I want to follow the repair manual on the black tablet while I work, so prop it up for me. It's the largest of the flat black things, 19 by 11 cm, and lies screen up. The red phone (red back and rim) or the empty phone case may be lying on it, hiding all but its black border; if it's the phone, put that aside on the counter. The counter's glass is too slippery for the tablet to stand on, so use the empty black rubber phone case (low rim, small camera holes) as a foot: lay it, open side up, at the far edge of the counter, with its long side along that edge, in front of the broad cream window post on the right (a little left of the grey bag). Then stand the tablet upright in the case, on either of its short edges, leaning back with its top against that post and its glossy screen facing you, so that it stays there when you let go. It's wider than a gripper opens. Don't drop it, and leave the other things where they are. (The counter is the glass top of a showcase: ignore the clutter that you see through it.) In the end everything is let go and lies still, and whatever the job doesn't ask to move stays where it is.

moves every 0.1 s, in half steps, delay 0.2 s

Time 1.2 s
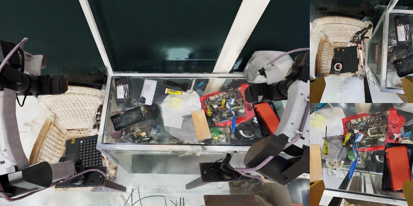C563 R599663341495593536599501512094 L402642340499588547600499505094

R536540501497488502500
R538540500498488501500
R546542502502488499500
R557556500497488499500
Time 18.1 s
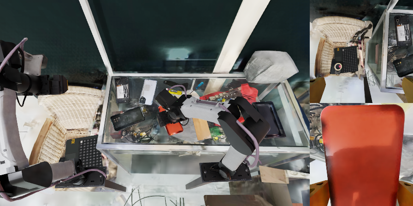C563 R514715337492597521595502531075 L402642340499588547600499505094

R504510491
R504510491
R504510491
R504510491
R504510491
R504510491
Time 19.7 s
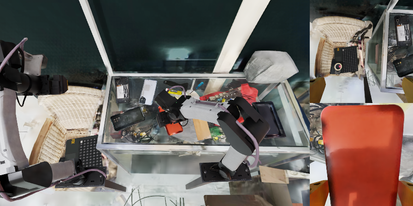C563 R514715337493597523595500530082 L402642340499588547600499505094

R499462498
R494454502
R486430509505498504500
R478408514507498507500
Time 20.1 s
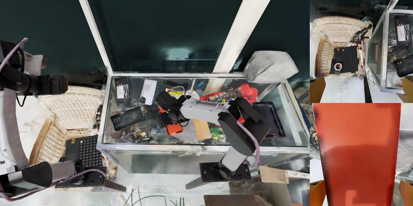C563 R516715335496598520596498529086 L402642340499588547600499505094

R449402520516498514495
R425410519520496516495
R410432512520496513489
R407450509521500511491
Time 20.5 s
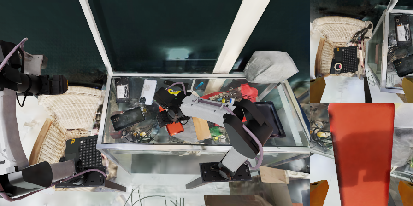C563 R513708334497598519595497531083 L402642340499588547600499505094

R413466508519502507495
R414476509519502507490
R409474513520504509491
R404470513521502511500
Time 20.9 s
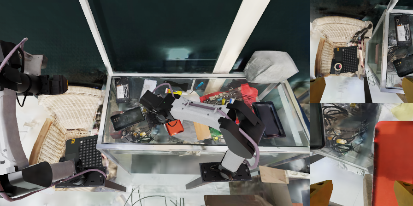C563 R500704333492596525594498534071 L402642340499588547600499505094

R401470512521502511490
R401470512521502511490
R401470512521502511495
R401470512521502511491
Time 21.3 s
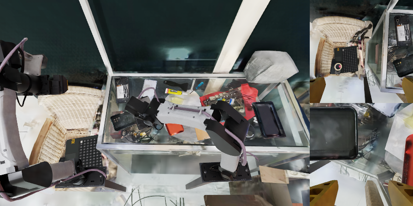C563 R486704332490594532593498536058 L402642340499588547600499505094

R403470511521502511491
R405468510521502511495
R404468509521502511492
R408470508520502509492
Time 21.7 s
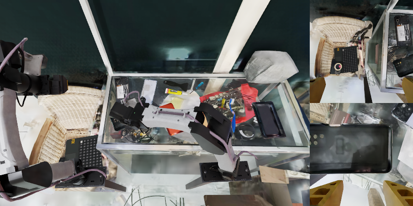C563 R471703331486591539593498537047 L402642340499588547600499505094

R424472507517502508500
R437474509516502507494
R446472508515502505494
R450472508513502506500
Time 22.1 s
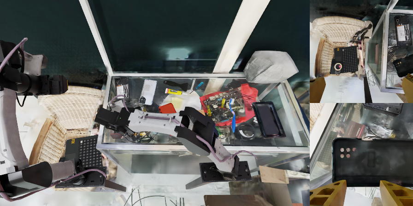C563 R457703331483588545592499538038 L402642340499588547600499505094

R459474507510502505500
R467474507509502504500
R469474508509502504500
R471474506509502504500
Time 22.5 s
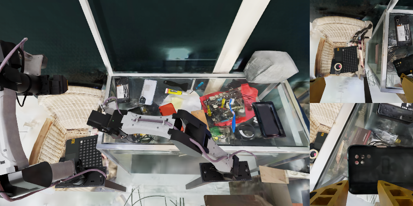C563 R450703331481586548592498538034 L402642340499588547600499505094

R473476505509500504500
R475476506508500505500
R477476505508502505500
R475476506508502505500
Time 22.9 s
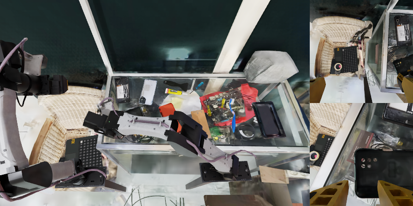C563 R447702331481585550592498539034 L402642340499588547600499505094

R480476506508500505500
R487478506507500503500
R490476506507500503500
R490476506507500503500
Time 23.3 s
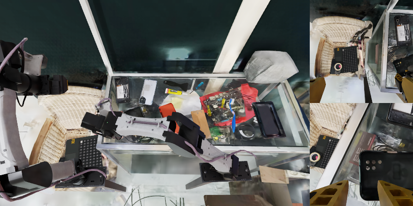C563 R445702331480584551592498539034 L402642340499588547600499505094

R490478506507500503500
R489478505507500503500
R489478505
R489478505
R490478506
R490478506
R492480505
R490482504
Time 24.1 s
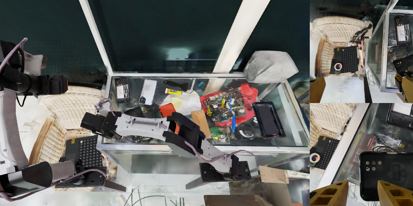C563 R445702331480583552592498538034 L402642340499588547600499505094

R492482503
R492484503
R495486503
R493486504
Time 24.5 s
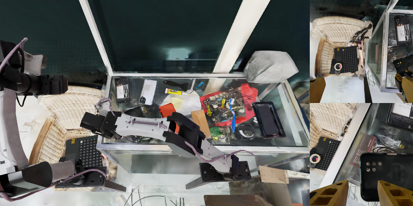C563 R444701331480583552592498538034 L402642340499588547600499505094

R495486503
R495486503
R495486503
R495486503
R495486503
R493486504
R497490502
R498496501
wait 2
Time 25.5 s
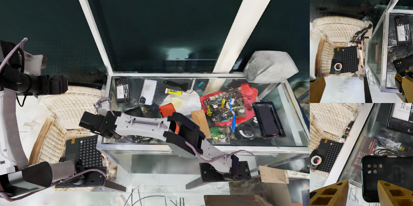C563 R444700331479582553593499538034 L402642340499588547600499505094

R502508499
R502514499
R504536495
R506556494
R515558493498500494500
R517562494496500490500
R514556496497500495500
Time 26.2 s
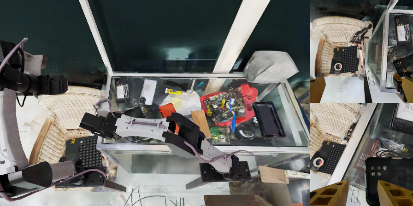C563 R442702331477581554592501538034 L402642340499588547600499505094

R513554494
R517552494498500494500
R516546495498500494500
R514542496498500494500
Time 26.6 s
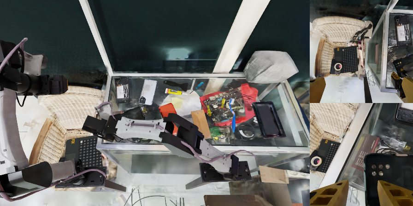C563 R443708331477581554592500538034 L402642340499588547600499505094

R514540496497500495500
R514542496497500495500
R514536496497500495500
R514536496498500494500
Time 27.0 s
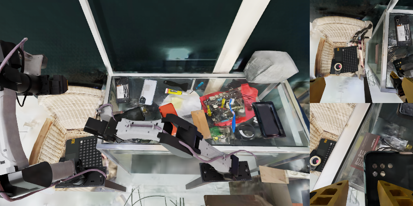C563 R443711331478581554592500538034 L402642340499588547600499505094

R514536496
R514532496
R516530495497500495500
R516524495
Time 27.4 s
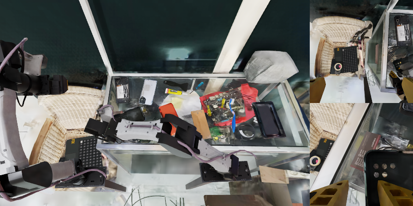C563 R443713331478581554592500538034 L402642340499588547600499505094

R514522496
R514522496
R512520497
R512520497
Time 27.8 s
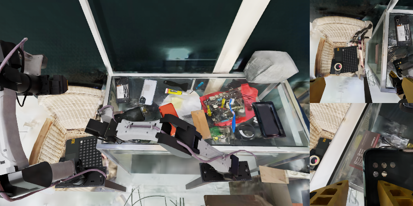C563 R443714331478582554592500538034 L402642340499588547600499505094

R512520497
R512520497
R512520497
R510516496
R510516496
R510516496
R510516496
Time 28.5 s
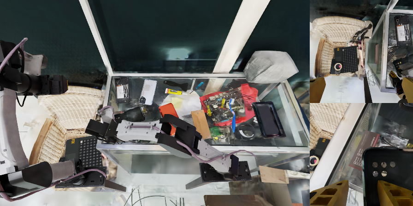C563 R443714331478581554592499538034 L402642340499588547600499505094

R510516496495500496466
R510516496495500496466
R506514494494498499489
R506516491492498498500
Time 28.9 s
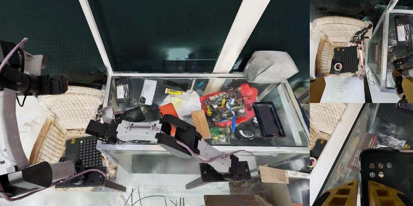C563 R444714332479580556593498537006 L402642340499588547600499505094

R507518493492498498500
R507516493492498498500
R506518491492498498499
R506516491492498498499
R507518493492498498499
R506518491492498498499
R506506491492498498499
R506496491492498498499
R506464491492498498499
R505432492492498498499
R510404501494500502499
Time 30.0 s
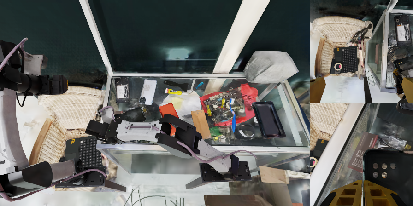C563 R444714331480581556593497538001 L402642340499588547600499505094

R507378512497502511499
R522380531500504519499
R535386544503506524499
R555410553502506518499
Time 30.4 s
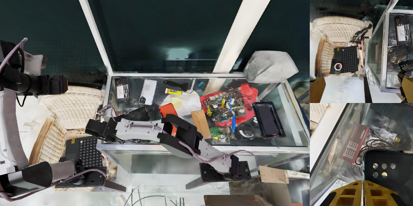C563 R449711329487585552592490538001 L402642340499588547600499505094

R572444554501506509499
R573462549500504507499
R575464545500504507499
R553456535501502509499
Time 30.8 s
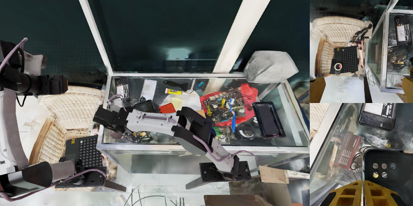C563 R458703337485583553594495534001 L402642340499588547600499505094

R552452538502502511499
R556452540502502511499
R572456547501504509499
R553456540503504508499
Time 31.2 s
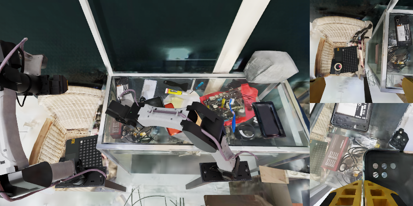C563 R469703342487584553595495532001 L402642340499588547600499505094

R554458537503502508499
R557462538504502510499
R570462543502502511499
R555460539504502510499
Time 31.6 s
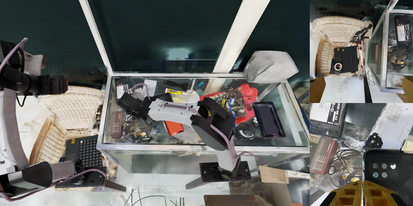C563 R479703348489584554596495528001 L402642340499588547600499505094

R553460535503500508499
R558462536503500508499
R569464542503502508499
R554464537504502510499
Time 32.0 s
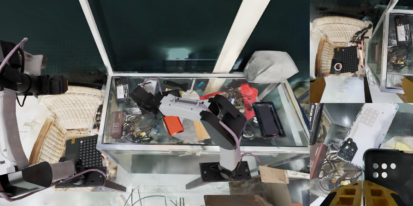C563 R490702354490584554597495525001 L402642340499588547600499505094

R552464534504500510499
R557466535503500508499
R569466542503502508499
R551464536505500508499
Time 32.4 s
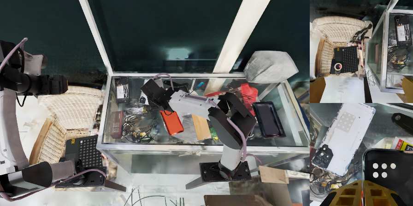C563 R500702360491584554597496522001 L402642340499588547600499505094

R550464535505498508499
R556466536505498508499
R570466543505502508499
R554466532504500507499
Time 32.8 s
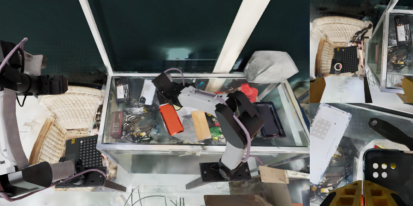C563 R510702366493584554598496519001 L402642340499588547600499505094

R551466532504498507499
R556466536505498508499
R569466542505500508499
R552466534507500507499
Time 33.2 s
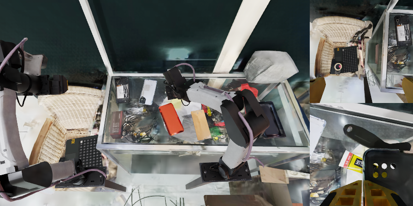C563 R521702372494585553599496516001 L402642340499588547600499505094

R548464531507498507499
R554466537507498507499
R568466545507500507499
R551464536509500506499
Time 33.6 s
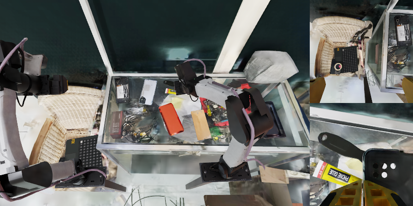C563 R531703377496585553599497513001 L402642340499588547600499505094

R546466540509498506499
R550466546509498506499
R566466556507500507499
R549466552509500506499
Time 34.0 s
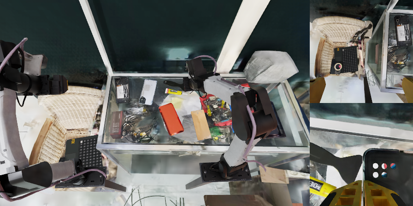C563 R542703381497585553599497510001 L402642340499588547600499505094

R546468551509498506499
R551472551507498507499
R561472559509498506499
R569474561508500505499
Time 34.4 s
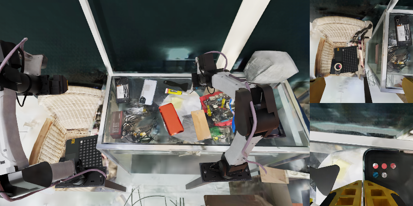C563 R552702387499585553600497507001 L402642340499588547600499505094

R568478559508500505499
R543476546508498505499
R531490535506496506499
R523502533506496506499
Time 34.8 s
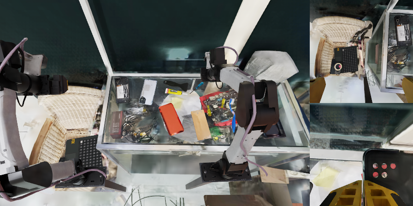C563 R564703394501584554600497503001 L402642340499588547600499505094

R516516530508496505499
R513518528508496505499
R505514518508496505499
R503518508503496505499
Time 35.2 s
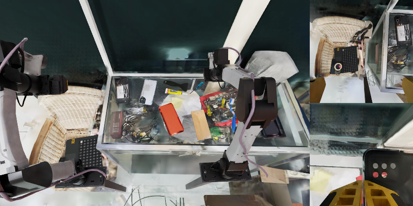C563 R568707397500584554600498503001 L402642340499588547600499505094

R503522501502498506499
R504522500
R504518500
R504514500
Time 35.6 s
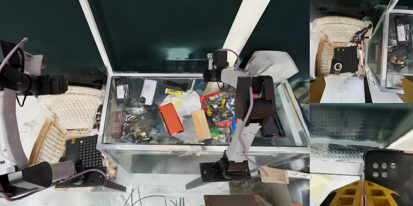C563 R568711399500583556600498504001 L402642340499588547600499505094

R503508501
R504510500
R504512500
R504508500
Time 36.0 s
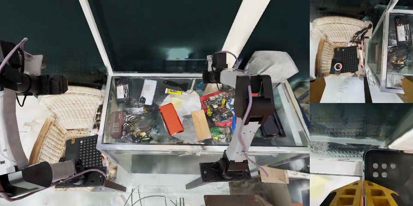C563 R568713399500583556600498504001 L402642340499588547600499505094

R503506498
R503506498
R503506498
R503506498
R503506498
R503506498
R503506498
R503506498
R503502498498498504514
R503498498498498504507
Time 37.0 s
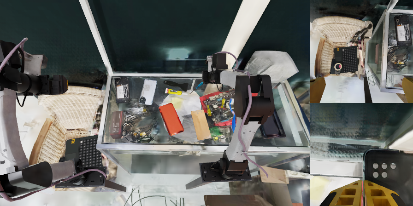C563 R568714399499582557600498504001 L402642340499588547600499505094

R503492498499498503507
R502484499
R500476500499498503513
R502468499499498503511
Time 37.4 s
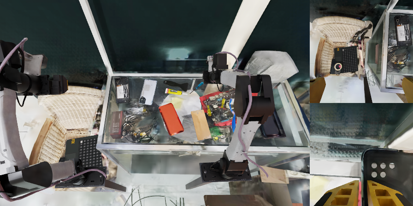C563 R568714399499583556600499504009 L402642340499588547600499505094

R506456501501500502505
R507446503
R509418506
R509390511509502499500
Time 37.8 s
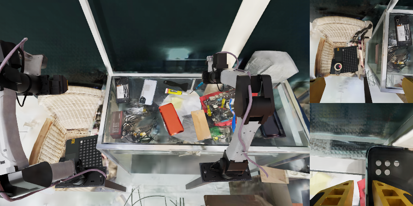C563 R567714398496584554600501506021 L402642340499588547600499505094

R528374506513500499500
R545368505518500498500
R564392488515500498508
R571420477513500499508
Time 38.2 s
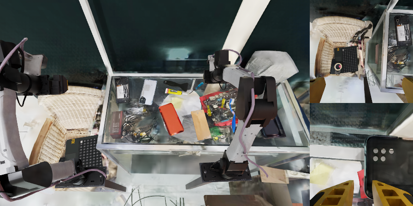C563 R569709394497588548600500505021 L402642340499588547600499505094

R569442466509496499500
R567462453504494500506
R563472451503492501506
R563472451503492501500
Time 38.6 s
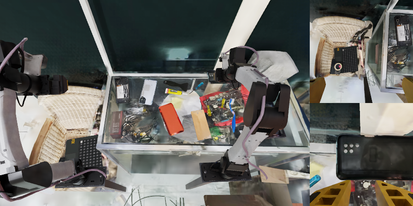C563 R582701389501586550600498502030 L402642340499588547600499505094

R543468466504492502500
R545468470506492501505
R551470468507492503505
R564472460507492503500
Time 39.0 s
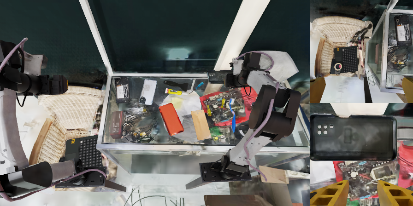C563 R593702382501588548600498502035 L402642340499588547600499505094

R547470470508492502500
R545472474508490502506
R550474474508490502506
R564476469508492502500
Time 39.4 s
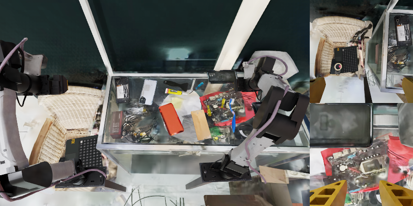C563 R604703376500588547600499502039 L402642340499588547600499505094

R548476479508492502500
R549480484508492502505
R555484486509492504505
R565488487509494504500
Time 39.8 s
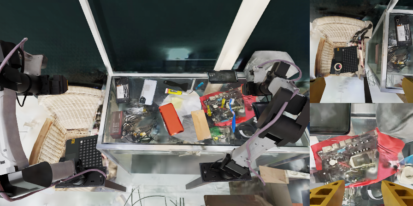C563 R614703371500588547600499502044 L402642340499588547600499505094

R568494492508494502500
R564494500510492501500
R545490507510492501500
R529498508510492501500
